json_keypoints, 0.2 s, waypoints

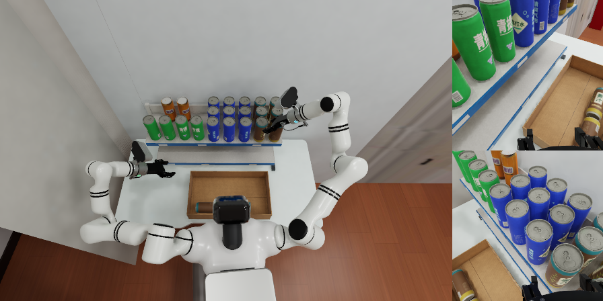R 462 -192 489, 35 44 -83, 77 -63 -1, 62. L 347 270 347, 36 -57 -74, -85 -53 0, 61. Camera -150 29 1319, 51 -2 -86, -5 -100 0
{"right": {"points": [420.4, -244.4, 588.0, 430.8, -166.1, 488.9, 493.9, -217.8, 488.3]}, "left": {"points": [304.7, 337.6, 435.7, 313.0, 248.0, 346.5, 381.9, 291.0, 346.7]}}

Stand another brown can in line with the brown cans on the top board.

{"right": {"points": [391.3, -268.9, 572.6, 400.3, -186.4, 476.7, 465.2, -236.5, 474.8]}, "left": {"points": [304.8, 337.7, 435.6, 312.7, 247.8, 346.5, 382.3, 291.2, 346.6]}}
